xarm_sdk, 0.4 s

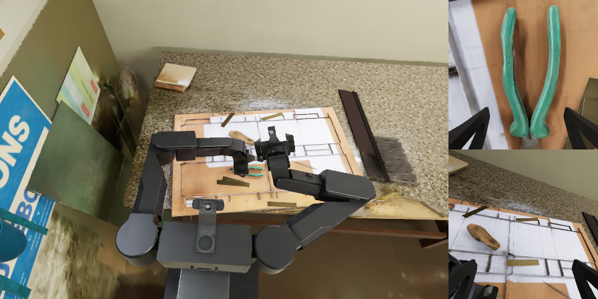R 423 -225 293, 93 -1 -38, 10 -95 28, 100. L 424 -128 38, 1 -20 -98, -100 2 -1, 78. Camera -184 -46 1088, 56 1 -83, 5 -100 2
right.set_servo_cartesian([422.6, -225.0, 293.0, 143.3, -61.8, 39.5])
right.set_gripper_position(847)
left.set_servo_cartesian([424.4, -128.4, 38.1, -179.3, -11.5, -91.3])
left.set_gripper_position(663)

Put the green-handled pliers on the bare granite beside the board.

right.set_gripper_position(844)
left.set_servo_cartesian([423.3, -126.2, 32.8, -179.7, -11.7, -90.8])
left.set_gripper_position(182)
